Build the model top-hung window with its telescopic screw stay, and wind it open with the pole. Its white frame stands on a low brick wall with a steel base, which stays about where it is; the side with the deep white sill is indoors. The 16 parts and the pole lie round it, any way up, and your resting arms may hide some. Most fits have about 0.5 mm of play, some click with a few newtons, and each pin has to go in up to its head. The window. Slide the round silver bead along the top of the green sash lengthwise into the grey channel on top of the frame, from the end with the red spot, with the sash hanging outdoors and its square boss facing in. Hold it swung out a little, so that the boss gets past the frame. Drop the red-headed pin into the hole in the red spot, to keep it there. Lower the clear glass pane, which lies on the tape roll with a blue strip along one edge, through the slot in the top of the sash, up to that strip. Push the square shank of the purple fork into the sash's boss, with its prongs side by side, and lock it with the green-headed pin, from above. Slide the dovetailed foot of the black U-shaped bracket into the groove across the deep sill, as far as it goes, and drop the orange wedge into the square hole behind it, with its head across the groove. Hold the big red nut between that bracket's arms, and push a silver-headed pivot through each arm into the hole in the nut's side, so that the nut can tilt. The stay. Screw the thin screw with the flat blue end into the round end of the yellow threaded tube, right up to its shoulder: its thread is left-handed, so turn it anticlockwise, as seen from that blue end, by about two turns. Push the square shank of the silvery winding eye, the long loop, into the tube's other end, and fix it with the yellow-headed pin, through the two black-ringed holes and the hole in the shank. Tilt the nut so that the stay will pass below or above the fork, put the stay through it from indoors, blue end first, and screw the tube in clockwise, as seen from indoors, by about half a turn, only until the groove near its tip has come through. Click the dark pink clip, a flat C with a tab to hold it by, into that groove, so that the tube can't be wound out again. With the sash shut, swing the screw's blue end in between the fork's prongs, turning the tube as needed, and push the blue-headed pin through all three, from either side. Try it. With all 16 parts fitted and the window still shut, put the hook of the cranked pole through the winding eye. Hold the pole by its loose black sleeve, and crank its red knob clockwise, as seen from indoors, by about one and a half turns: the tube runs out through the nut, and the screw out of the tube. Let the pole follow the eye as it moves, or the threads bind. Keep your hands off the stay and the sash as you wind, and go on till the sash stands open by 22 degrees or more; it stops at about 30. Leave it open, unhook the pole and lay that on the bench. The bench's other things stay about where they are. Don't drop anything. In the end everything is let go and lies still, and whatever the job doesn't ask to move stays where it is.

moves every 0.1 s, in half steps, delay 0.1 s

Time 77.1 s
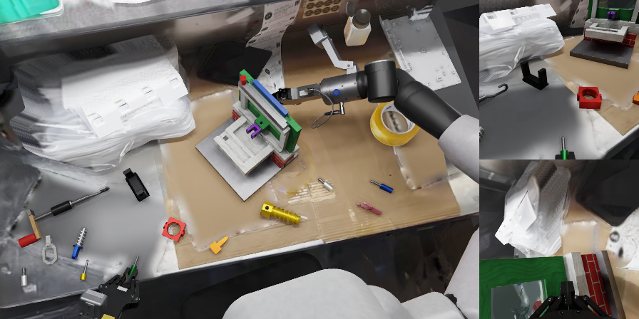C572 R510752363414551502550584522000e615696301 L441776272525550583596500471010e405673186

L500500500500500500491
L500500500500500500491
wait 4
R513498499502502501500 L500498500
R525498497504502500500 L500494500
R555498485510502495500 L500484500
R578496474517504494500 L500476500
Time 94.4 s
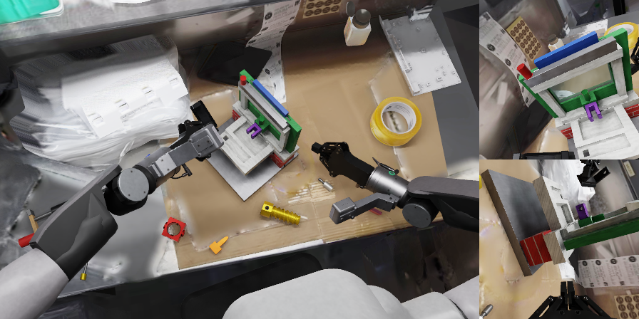C572 R539760341422524558506411545000e638683279 L485746346551556566554538425010e408682239

R509512510511500498500e499520491 L515540529472492494491e529526541
R506508502 L505534519469490490491e525522531
R503502499 L498520510467486485491
L500512504463486484491
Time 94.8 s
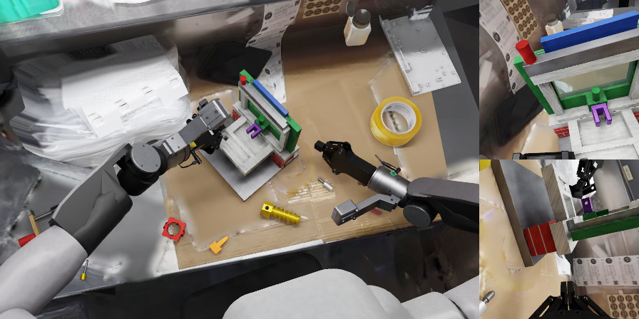C572 R541761343422521559504408538000e638686278 L488754350550566556561519423010e413686247

L501502503473490486491
L502494505485494490491
L500494504493496495491
L502494505
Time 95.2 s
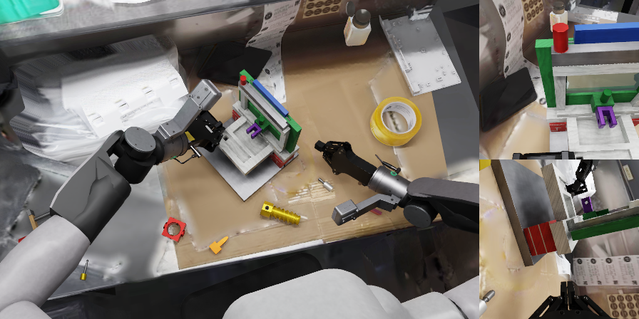C572 R541761343422521559504408538000e638686278 L488756349552571547566501425010e415686249

L502494505
L503494503
L503494503
L503494503
L503494503
L501496503
